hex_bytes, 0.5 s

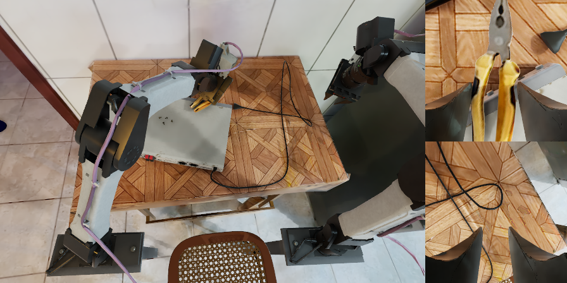R 416 506 431, 22 87 44, 90 0 -44, 30. L 50 610 505, 38 73 57, 78 7 -62, 53. Camera 681, 8 89 46, 100 -9 0

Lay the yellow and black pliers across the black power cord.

800800800800800800A7C8E6B7A8D78A283278CC46
